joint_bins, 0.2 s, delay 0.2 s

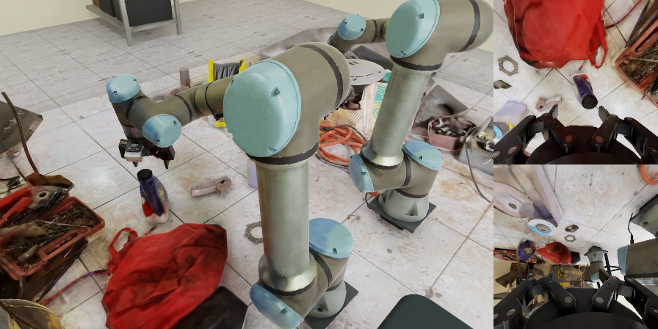R joints 58 -94 113 -58 -60 -157, 334 -126 298, -30 78 -55, -93 -36 0, 87. L joints 95 -82 110 -130 -103 49, 546 353 226, 22 -19 -96, 71 71 2, 87. Camera -252 719 884, 57 -54 -62, -68 -73 1

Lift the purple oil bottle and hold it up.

128 128 128 128 128 128 255 128 127 128 128 128 129 255
